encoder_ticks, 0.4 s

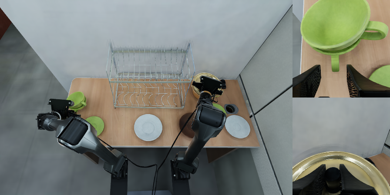R joints -24 106 -47 3 -34 0, 456 -336 122, 88 -36 -32, -38 -92 -2, 22. L joints 62 105 -63 -42 49 94, 263 435 67, 55 -6 -83, -8 -100 3, 39. Camera -141 29 936, 51 -1 -86, 1 -100 1
1776,3256,1510,2077,1656,2044,22,2754,3243,1327,1573,2604,3123,39

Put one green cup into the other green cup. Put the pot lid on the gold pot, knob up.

1774,3273,1517,2074,1632,2048,1,2742,3254,1340,1556,2574,3127,40
